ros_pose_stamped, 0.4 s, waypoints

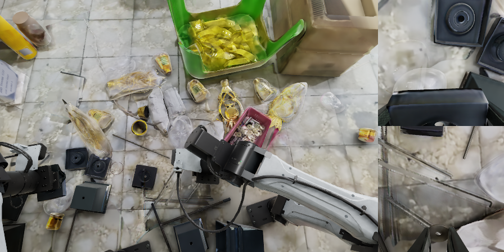R 202 -38 133, 11 38 -92, 94 -35 -3, 17. L 301 394 124, 13 2 -99, -9 -100 -3, 74. Camera 148 1 765, 28 -9 -96, -30 -95 0
right_pose: {position: {x: 0.2024, y: -0.0381, z: 0.1331}, orientation: {x: -0.806, y: -0.557, z: -0.156, w: 0.125}}
right_gripper: {position: 0.0168}
left_pose: {position: {x: 0.3012, y: 0.3944, z: 0.1237}, orientation: {x: -0.997, y: 0.046, z: -0.063, w: 0.014}}
left_gripper: {position: 0.0738}

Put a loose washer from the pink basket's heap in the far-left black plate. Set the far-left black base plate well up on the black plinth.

right_pose: {position: {x: 0.1977, y: 0.0328, z: 0.1578}, orientation: {x: -0.782, y: -0.538, z: -0.258, w: 0.179}}
right_gripper: {position: 0.0000}
left_pose: {position: {x: 0.2733, y: 0.3520, z: 0.1376}, orientation: {x: -0.987, y: 0.154, z: -0.054, w: -0.008}}
left_gripper: {position: 0.0324}
